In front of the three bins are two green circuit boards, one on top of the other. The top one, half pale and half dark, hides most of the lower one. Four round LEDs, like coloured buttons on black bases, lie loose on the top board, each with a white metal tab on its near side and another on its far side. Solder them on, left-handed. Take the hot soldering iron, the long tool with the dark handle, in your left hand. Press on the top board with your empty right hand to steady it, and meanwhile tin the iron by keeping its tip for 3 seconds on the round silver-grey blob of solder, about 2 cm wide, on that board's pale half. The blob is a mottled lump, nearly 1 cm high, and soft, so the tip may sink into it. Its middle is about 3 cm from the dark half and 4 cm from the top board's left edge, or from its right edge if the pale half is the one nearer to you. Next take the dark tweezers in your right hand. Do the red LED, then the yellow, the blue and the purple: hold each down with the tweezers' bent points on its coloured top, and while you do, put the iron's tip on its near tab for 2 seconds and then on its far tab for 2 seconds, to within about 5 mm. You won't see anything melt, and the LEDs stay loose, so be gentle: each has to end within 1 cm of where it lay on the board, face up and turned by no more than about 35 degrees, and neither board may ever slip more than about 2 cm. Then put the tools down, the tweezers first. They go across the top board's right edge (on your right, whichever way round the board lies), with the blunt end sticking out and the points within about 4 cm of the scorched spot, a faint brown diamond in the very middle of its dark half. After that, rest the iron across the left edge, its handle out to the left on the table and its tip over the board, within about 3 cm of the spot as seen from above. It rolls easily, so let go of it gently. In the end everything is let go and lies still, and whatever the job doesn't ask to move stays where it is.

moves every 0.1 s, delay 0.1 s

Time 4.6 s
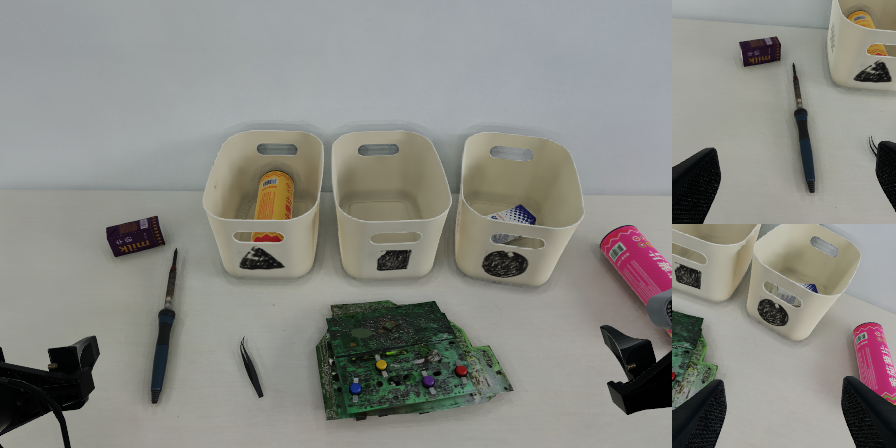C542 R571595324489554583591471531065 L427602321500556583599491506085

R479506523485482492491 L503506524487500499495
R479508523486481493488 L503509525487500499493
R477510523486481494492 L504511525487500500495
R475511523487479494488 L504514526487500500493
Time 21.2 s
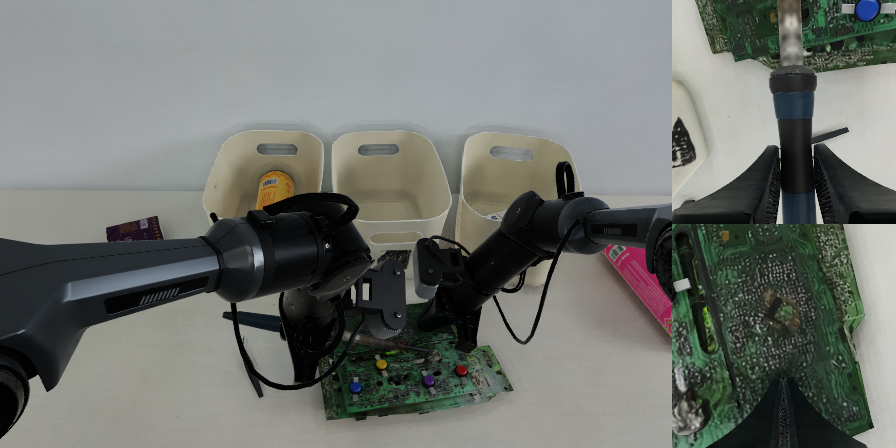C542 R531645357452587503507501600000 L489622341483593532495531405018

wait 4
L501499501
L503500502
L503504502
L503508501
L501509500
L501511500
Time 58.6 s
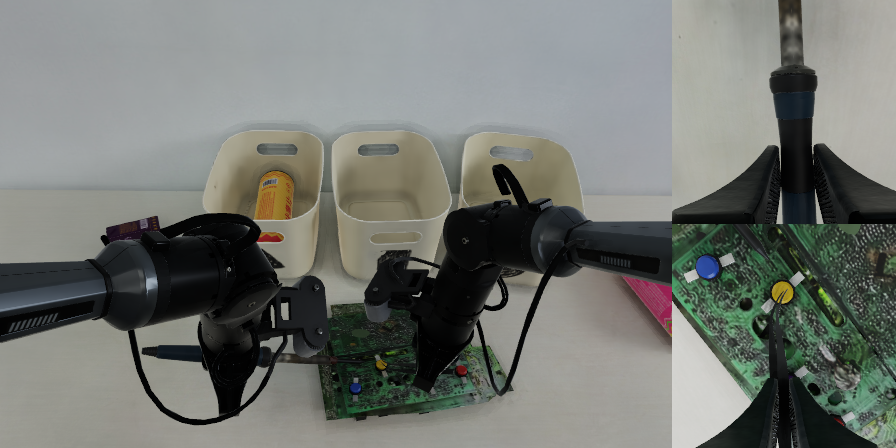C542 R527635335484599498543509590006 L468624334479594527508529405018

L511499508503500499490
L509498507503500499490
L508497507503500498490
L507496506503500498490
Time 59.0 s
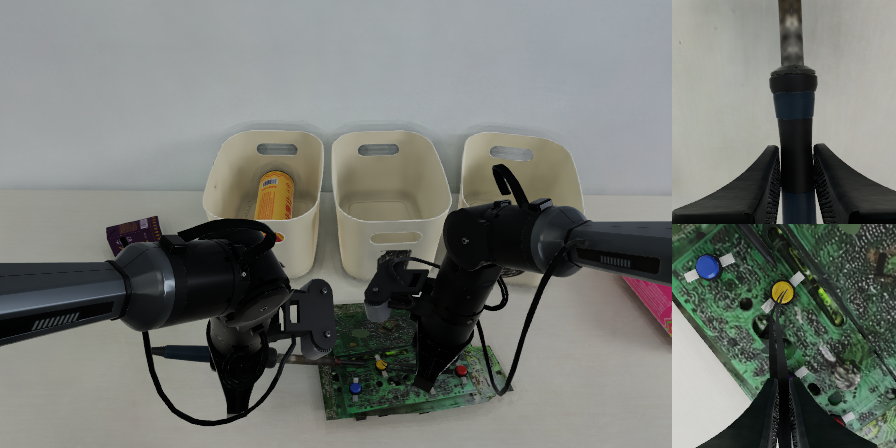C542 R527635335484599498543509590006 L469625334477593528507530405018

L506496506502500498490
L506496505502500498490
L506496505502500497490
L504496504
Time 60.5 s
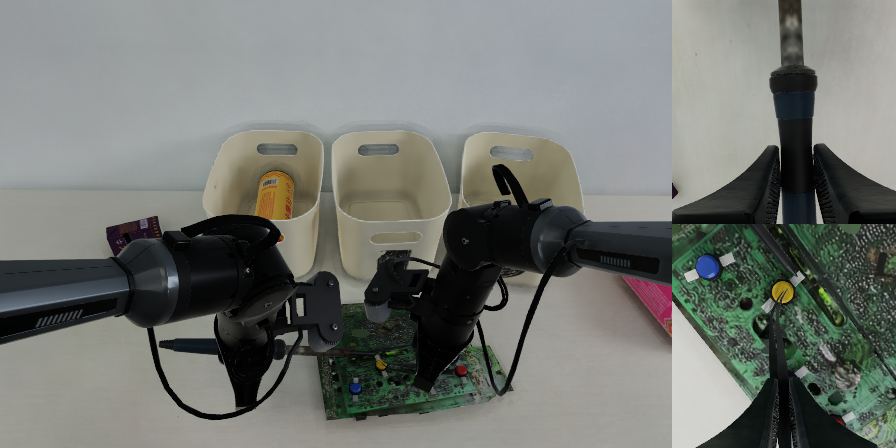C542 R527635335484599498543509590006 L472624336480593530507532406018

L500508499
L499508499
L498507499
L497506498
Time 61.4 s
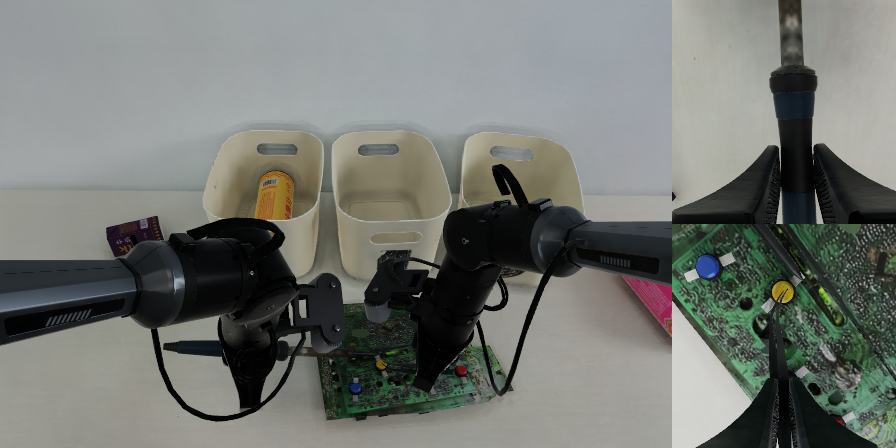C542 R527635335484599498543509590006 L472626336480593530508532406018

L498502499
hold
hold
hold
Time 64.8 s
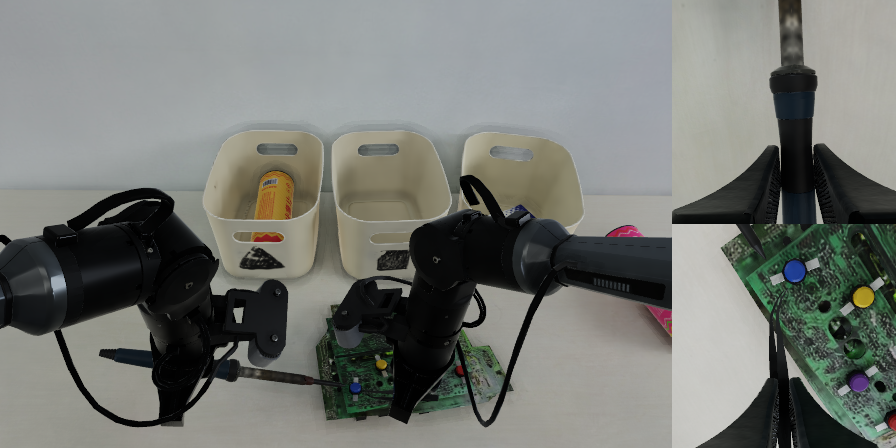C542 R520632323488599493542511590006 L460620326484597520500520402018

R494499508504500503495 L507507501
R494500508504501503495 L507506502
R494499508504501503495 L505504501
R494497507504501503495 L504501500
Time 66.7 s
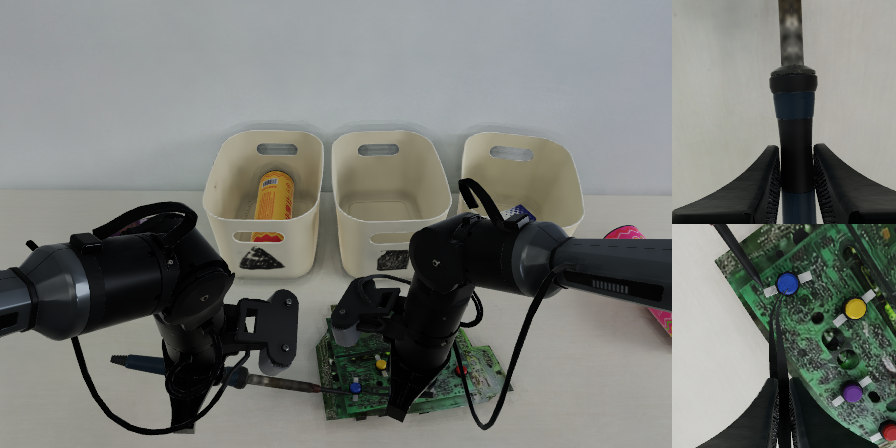C542 R518632325486599496542509590006 L462622326483597520499520402018

R499505501 L502502501
R499507501 L502504502
R500508500 L501505501
R500509499 L500506501
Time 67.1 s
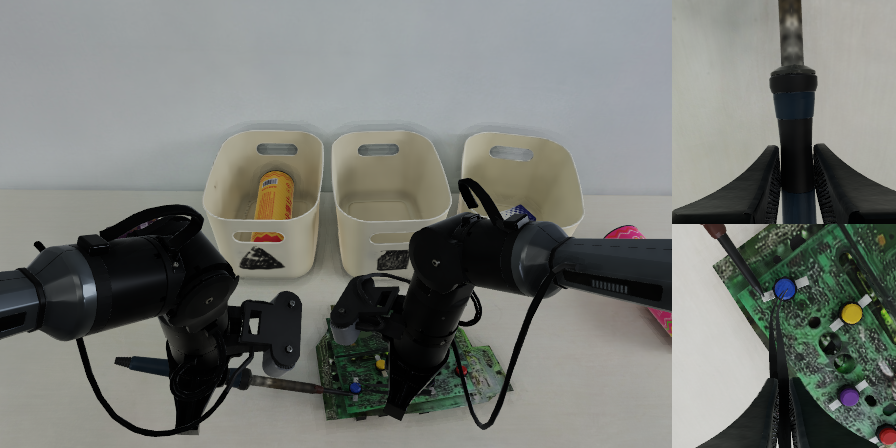C542 R518632326485599498541508591006 L463623327484597520499520402018

R501509498 L499506499
R502508497 L498506498
R502507497 L498505498
R502507496 L498504498
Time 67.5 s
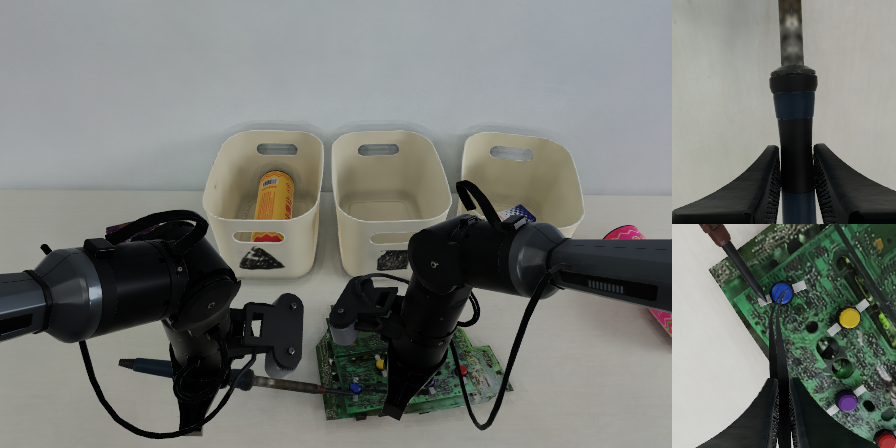C542 R518633326485599498541508591006 L463624327484597520499521402018

R502506496 L498503499
R502506496 L498502498
R502505497 L498502498
R501503498 L498501498
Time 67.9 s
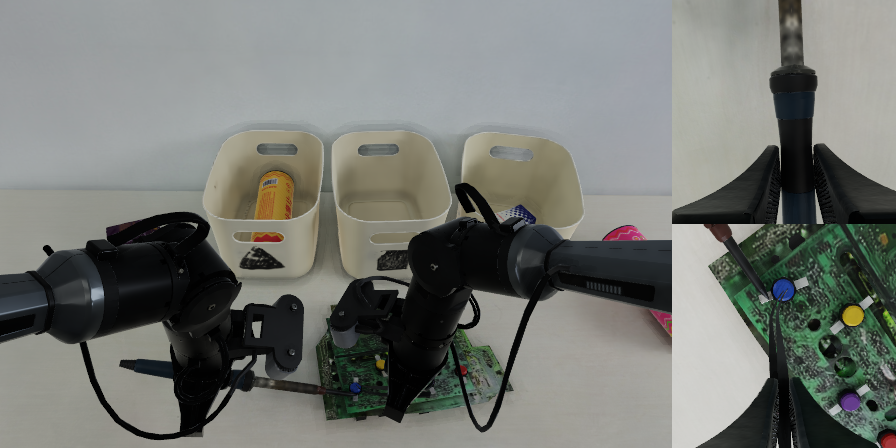C542 R518634326486599497541508591006 L463625327484597520499521402018

L499501499
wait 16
L499496500
L498493499
L494490502499499499490
L491487506
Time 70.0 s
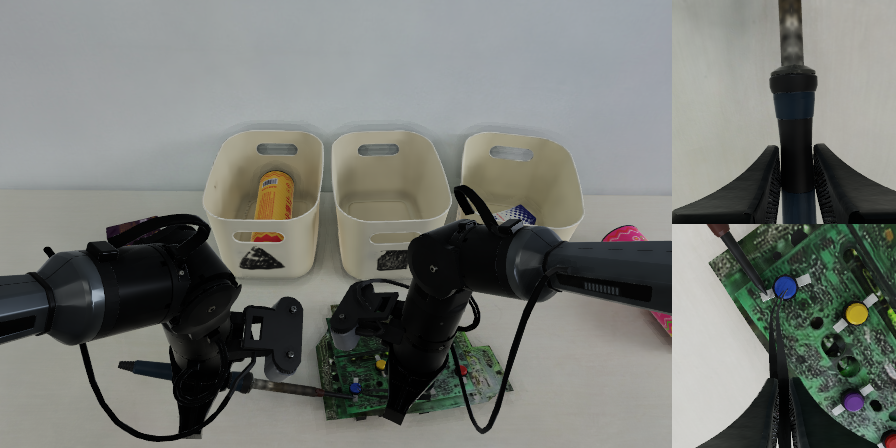C542 R518634325486599497541509591006 L463625327483597520499520402018

L491489513499499497490
L493493515499499497490
L496496514
L498498511
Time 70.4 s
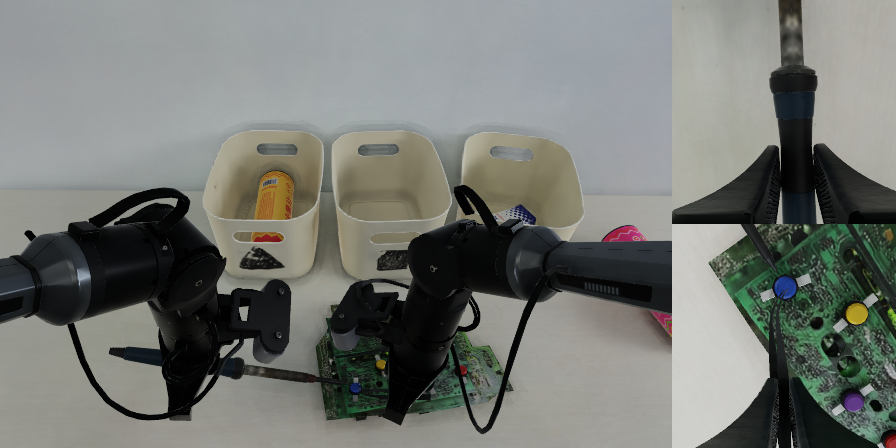C542 R518634325486599497541509591006 L460623331485597519500519402018

L500498509
L503498507501500499490
L505498505501501500490
L507499504
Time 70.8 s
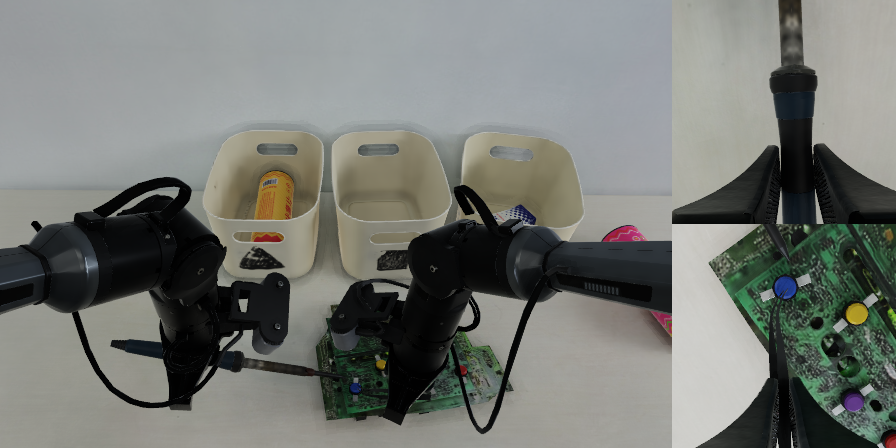C542 R518634325486599497541509591006 L460623332484597519500519402018

L509499504501501501490
L508499504
L506499503
L503499503
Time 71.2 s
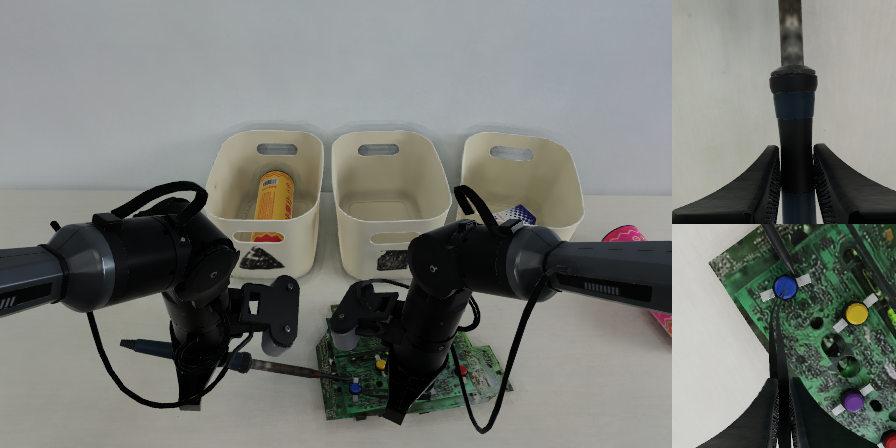C542 R518634325486599497541509591006 L462624333483597519499519402018

L502498503
L501497503
L501497503
L501497503
L501497503
L501497502
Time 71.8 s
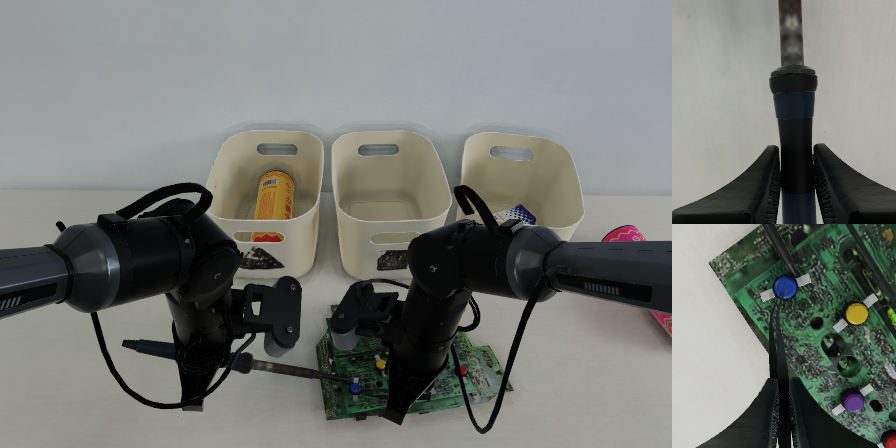C542 R518634325486599497541509591006 L462624333483597519499519402018

L501498501
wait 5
L502500500
L502502500
L502503500
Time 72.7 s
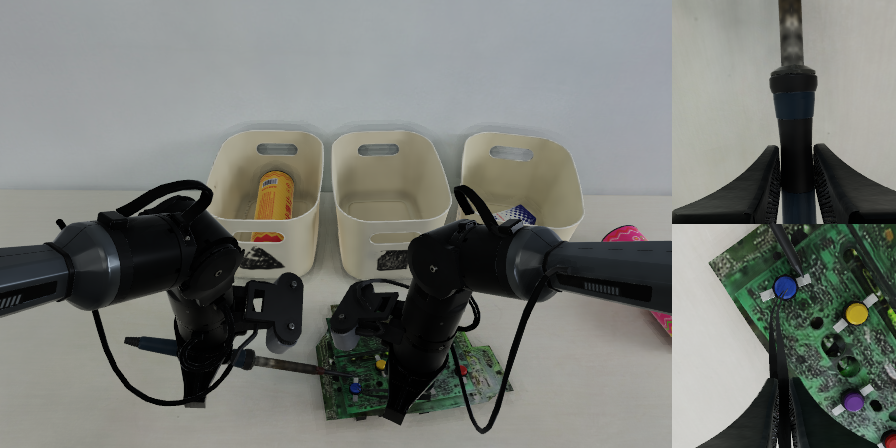C542 R518634325486599497541509591006 L463624334484597520499520402018

L501505500
L500507500
L500507500
L500506500
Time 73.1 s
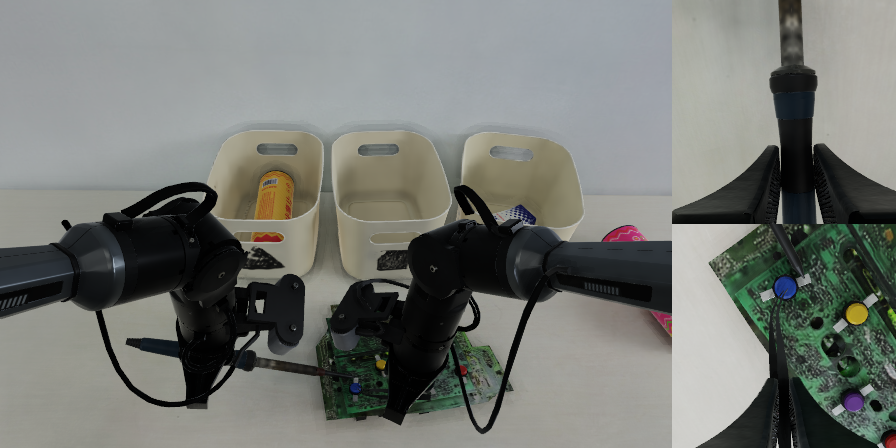C542 R518634325486599497541509591006 L463624334483597520499520402018

L500505499
L499505498
L499505498
L500504499
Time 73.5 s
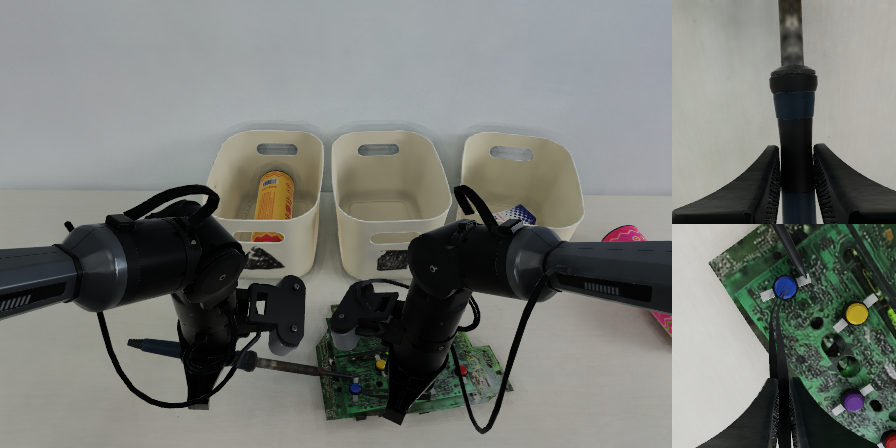C542 R518634325486599497541509591006 L463625334484597520499520402018

hold
hold
hold
hold
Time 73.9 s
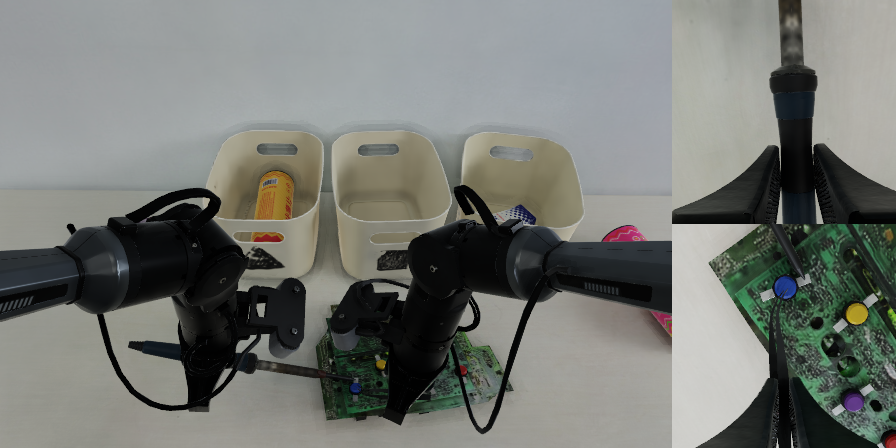C542 R518634325486599497541509591006 L463626334484597520499520402018

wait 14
L499496500
L500492500
L498486499
L496480500
R500497500 L493476500500499499490
R500493500 L490476500499499498490
R504485501 L494481498500498497490
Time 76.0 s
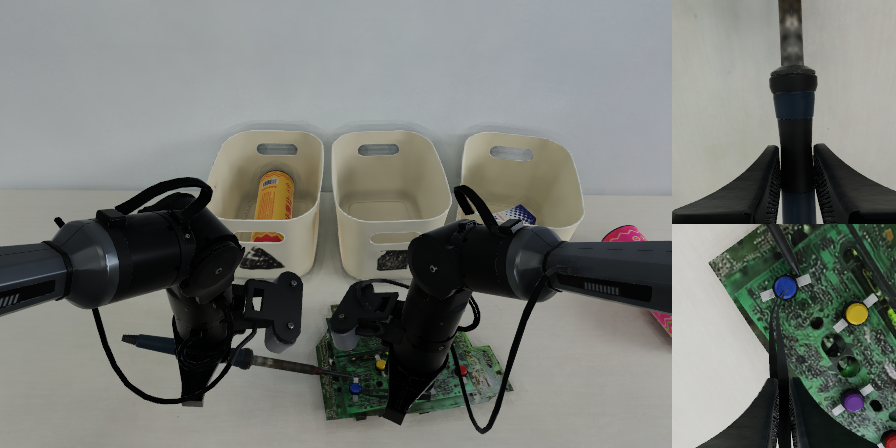C542 R518634325486599497541509591006 L462621333483597519499519402018

R507478502 L499487497
R520479504 L516490495504499498490
R532484506 L530491492507499499490
R527491505 L527492493506499499490
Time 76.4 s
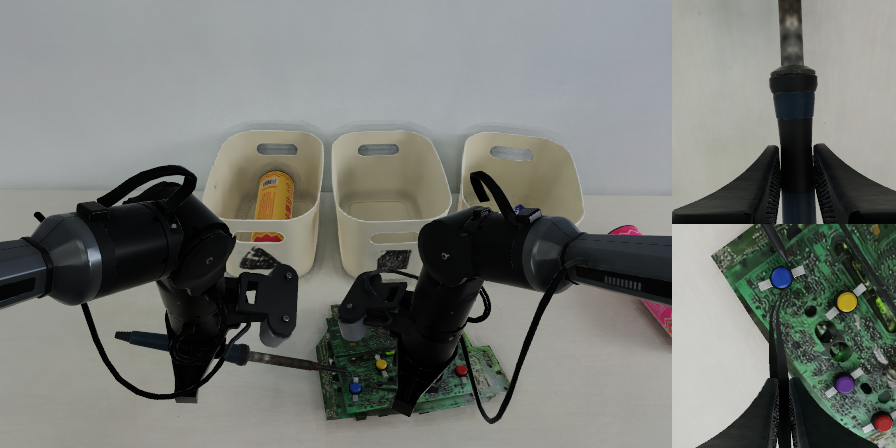C542 R521630326485599497542509590006 L463619332484597520499520402018

R529496502 L528492494508499500490
R533497502 L532492495509499500490
R532497502 L532492495509499500490
R528498503 L529494496508499500490
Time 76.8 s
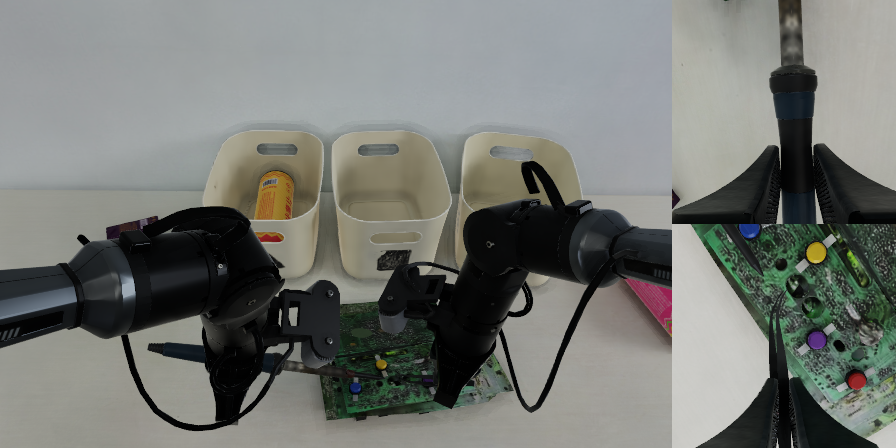C542 R532629327486599497542509590006 L474618328484595528498528404018

R523498503 L525496497507499500490
R519498502 L521496498506499501490
R514498502 L515496500504498501490
R508500501 L511498502503499500490
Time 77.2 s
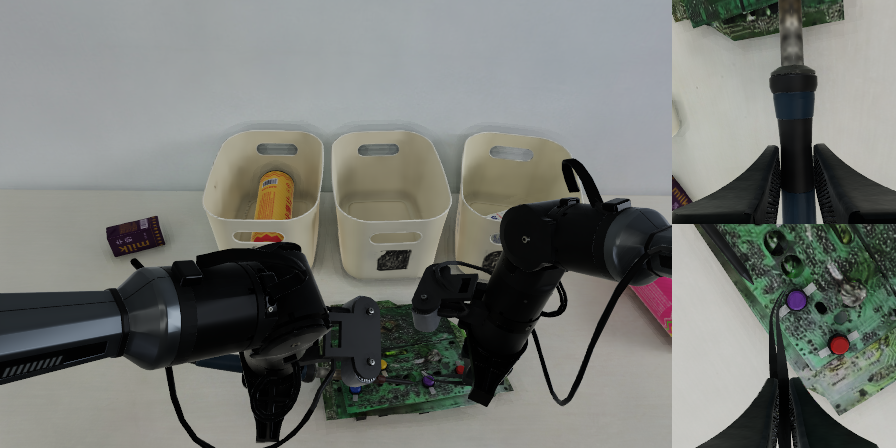C542 R540630327486599496541510591006 L483619326483592535497535406018

R504501501 L508500503503499500490
R502502501 L508502503
R501502502 L508502503503500500490
R501501502 L506499503
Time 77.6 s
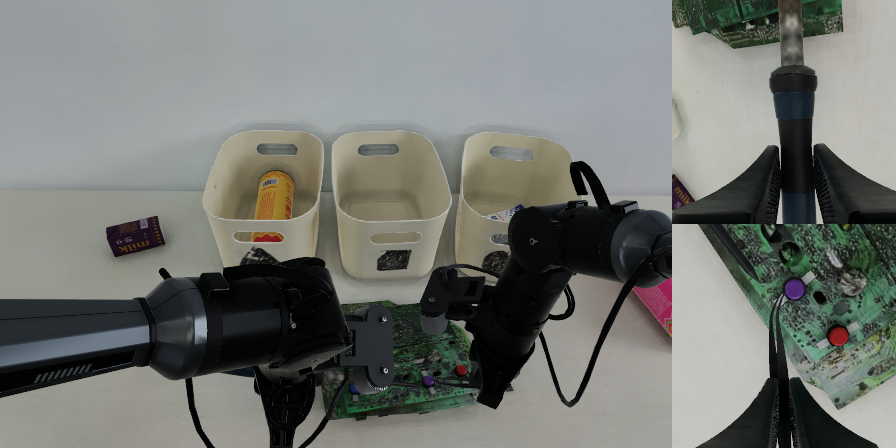C542 R541631327486599496541510591006 L484621326481591536497536407018

R500502502 L507499504
R500503502 L508500504
R500504502 L508502504
R500503502 L507499504
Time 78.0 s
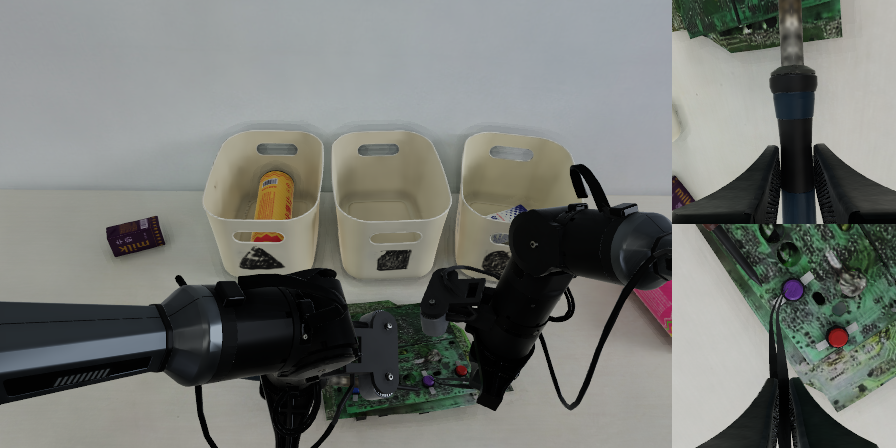C542 R541632327486599496541509591006 L485622326480591536496536407018

R500502501 L506497504
L505495504
L505495504
L504494504
L504494503
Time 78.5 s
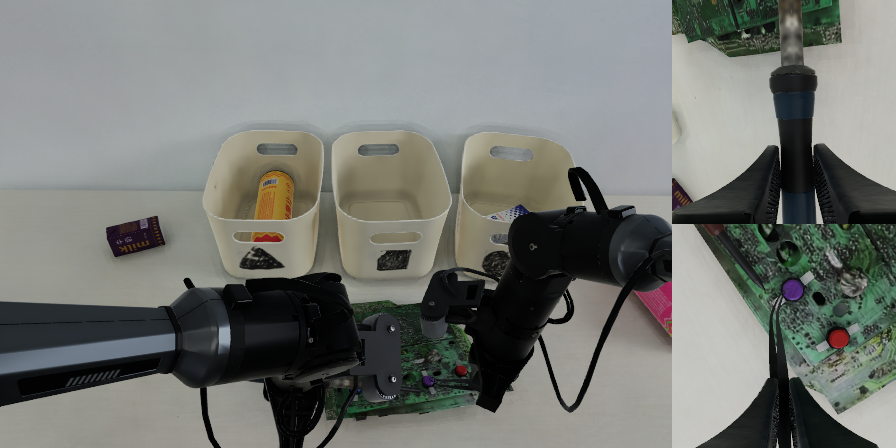C542 R541632327486599496541509591006 L486623326481591537497537407018

L503496503
L502497502
L501497501
hold
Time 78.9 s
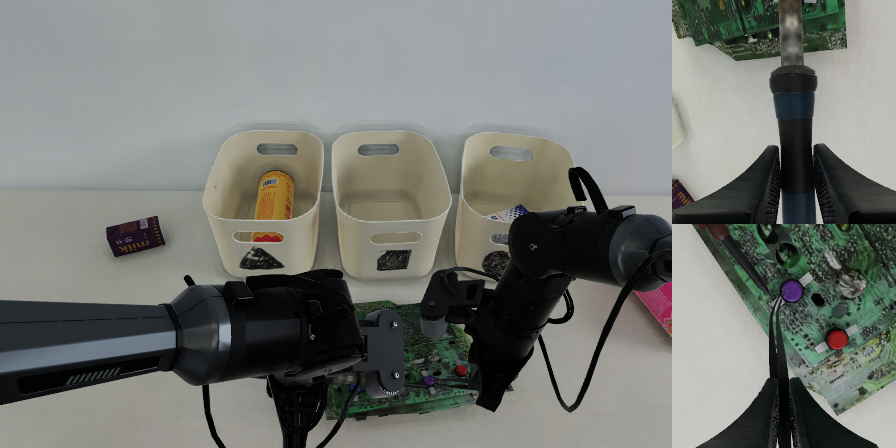C542 R541632327485599497541509591006 L487622326481591537497537407018

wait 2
R501501500 L502499500
R502502501 L504500500
R502504501 L505501500
R502505501 L504504500
R501506500 L501507499
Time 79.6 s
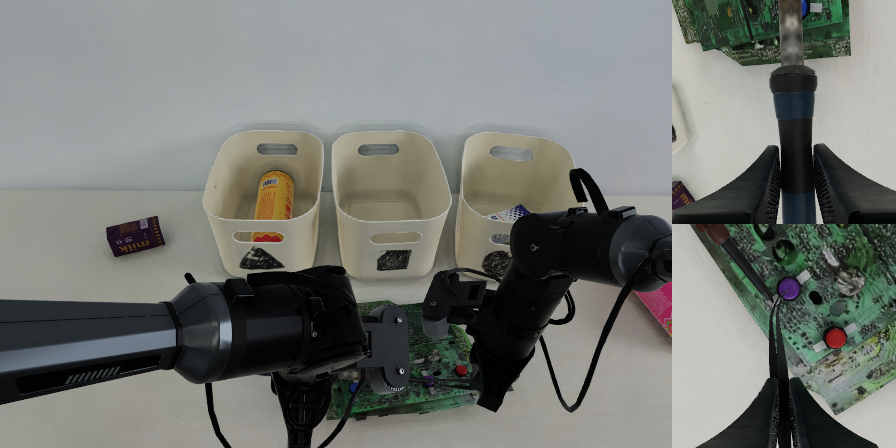C542 R542633328485599496541509591006 L488621327483591538498538408018

R501506500 L500509499
R500505500 L500510499
R500503501 L499511499
R500502500 L498510498
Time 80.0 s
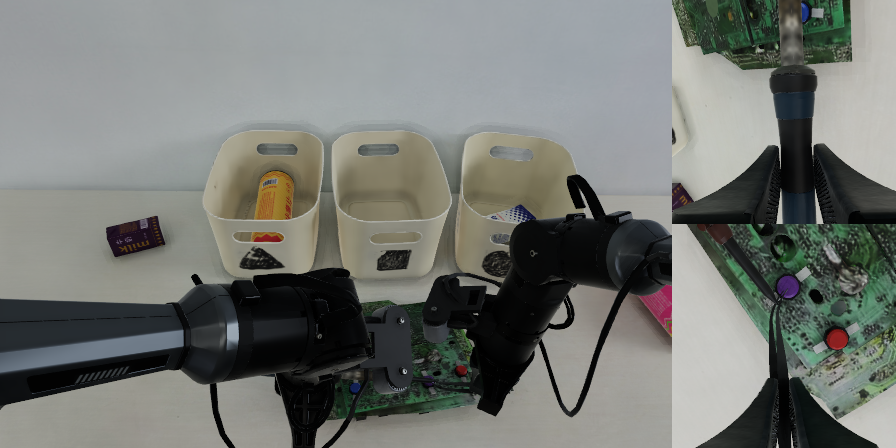C542 R542635328485599497541509591006 L489622327483591539498539408018

L498510497
L497509497
L497509497499500503490
L497508496499501503490
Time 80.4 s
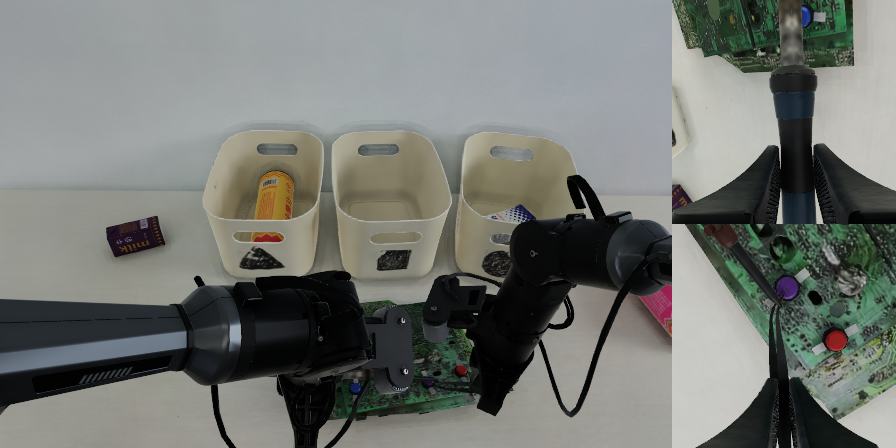C542 R542635328485599497541509591006 L489622328484591539499539408018

L496508496498501503490
L496508496498501503490
L496508496498501503490
L496508496498501503490
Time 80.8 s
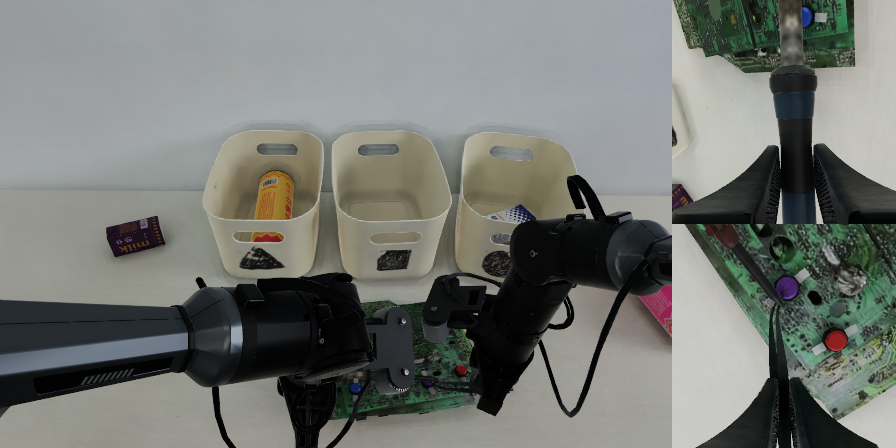C542 R542635328485599497541509591006 L489623328484590539499540408018

L497507497498501503490
L497506497498501503490
L497505497498501502490
L498505498
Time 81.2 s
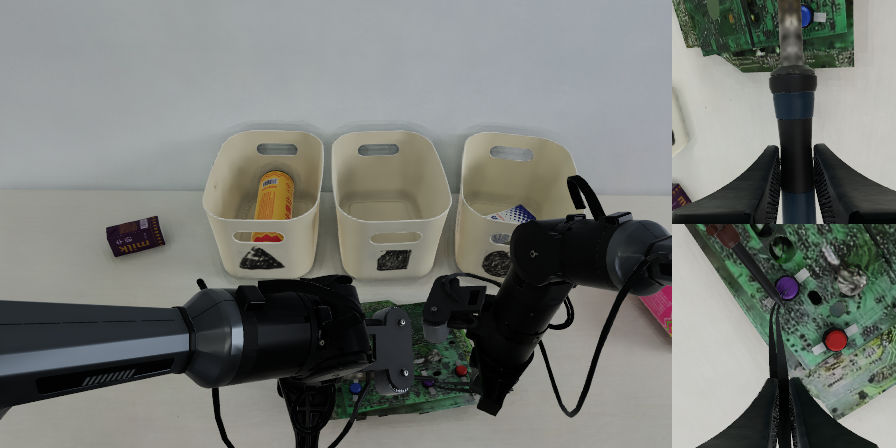C542 R542635328485599497541509591006 L489623327483590539500540408018

L499504498
L498503498
L499502498
hold
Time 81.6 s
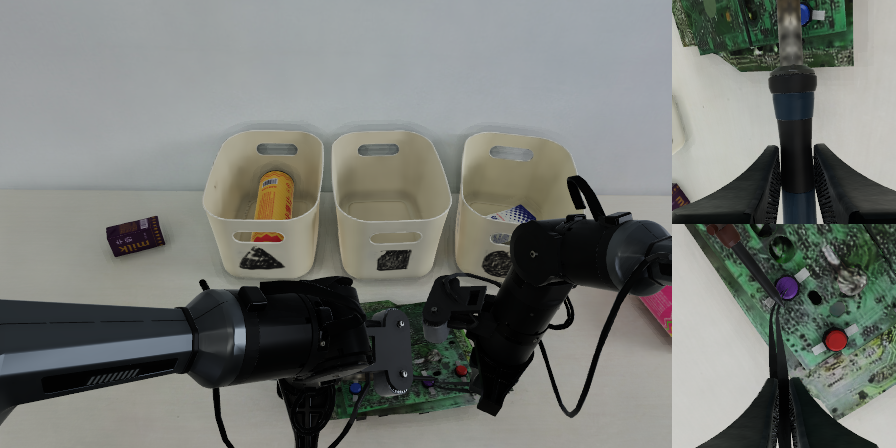C542 R542635328485599497541509591006 L489624327483591539500539408018

hold
hold
hold
hold
hold
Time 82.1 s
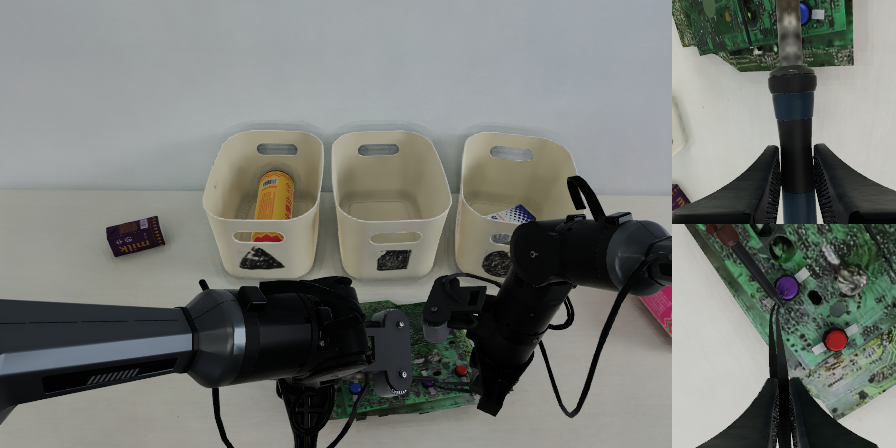C542 R542635328485599497541509591006 L489624328483591539499539408018

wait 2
L499499499
L497497498
L495494497499499500490
L493492497498499499490
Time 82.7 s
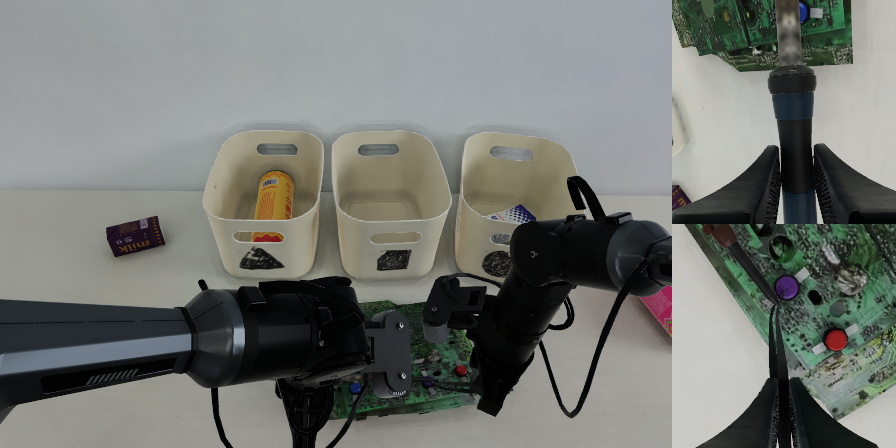C542 R542635328485599497541509591006 L489624327483591538497539408018

L493492498498497498490
L496489504502492494490
L501485510506491493490
L504484512508492494490
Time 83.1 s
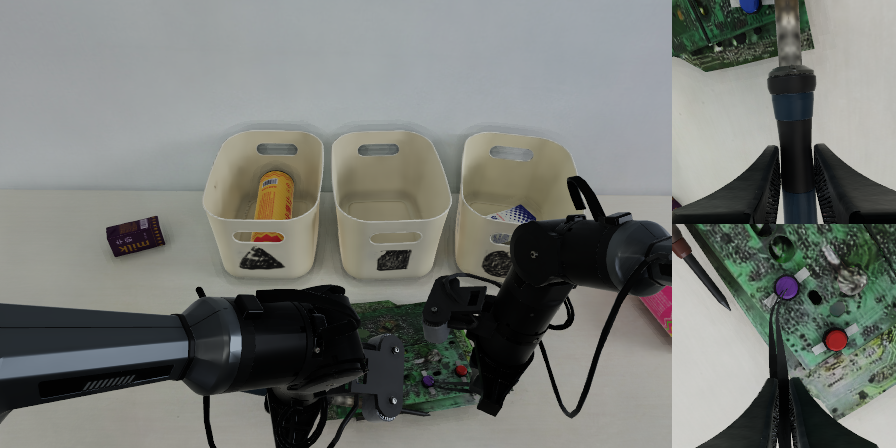C542 R542635328485599497541509591006 L486627323480592533488531406019

L507483514508492493490
L508483514508491493490
L507483514508491493490
L506483513507491493490
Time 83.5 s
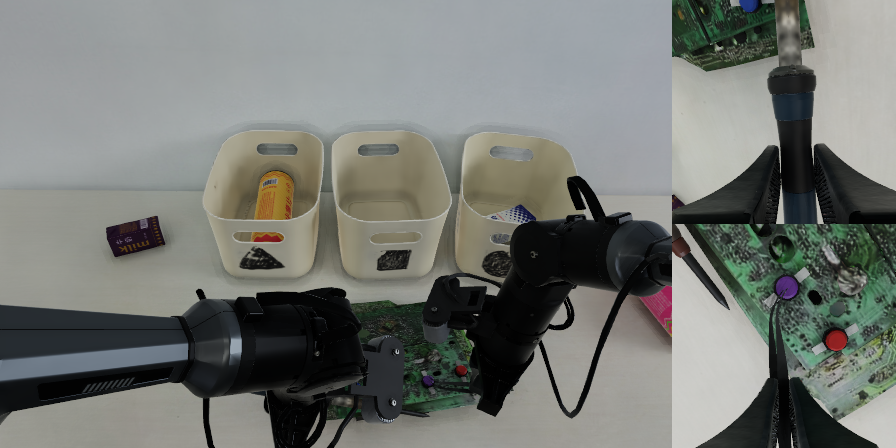C542 R542635328485599497541509591006 L487627323480592534487532406019

L505483513507491493490
L505483513507490493490
L505483513507490493490
L504486511506491494490
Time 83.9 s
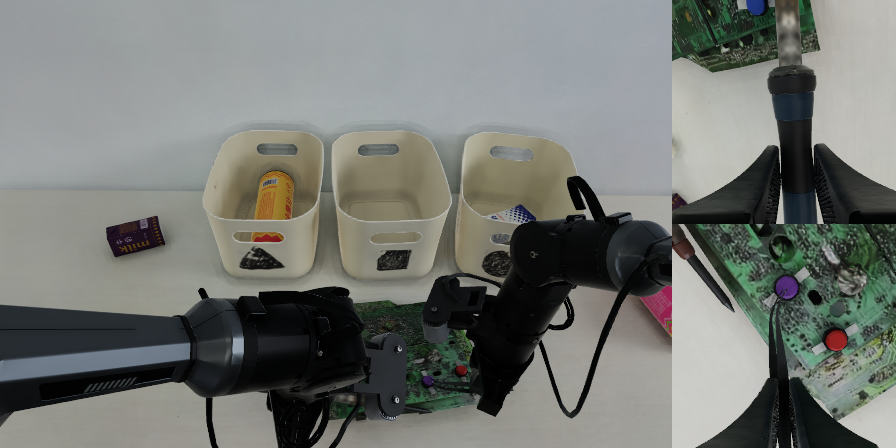C542 R542635328485599497541509591006 L488625325480591536490535407019

L501490507504493495490
L500494504502495497490
L499497503501497498490
hold
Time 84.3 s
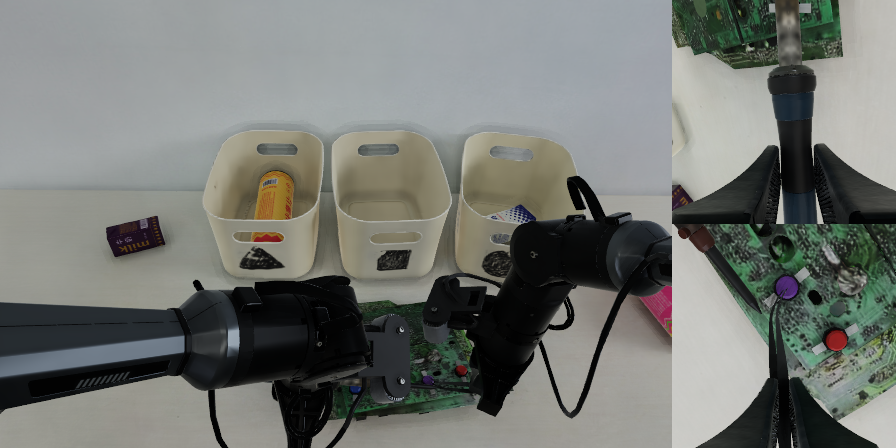C542 R542635328485599497541509591006 L488623326482591538496538407019

hold
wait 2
L499501499
L497502498
L496506498
